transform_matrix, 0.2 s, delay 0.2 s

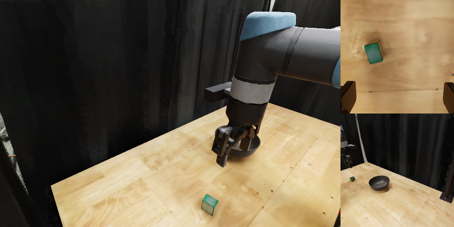R 442 240 178, 1 0 -100, 3 -100 1, 85. Camera 260 570 471, 71 -52 -47, -58 -81 3
matrix: 1.000 0.028 0.011 0.442 0.028 -1.000 -0.005 0.240 0.010 0.005 -1.000 0.178; gripper: 0.085

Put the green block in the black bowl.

matrix: 0.975 0.222 0.000 0.459 0.222 -0.975 -0.003 0.282 -0.001 0.003 -1.000 0.100
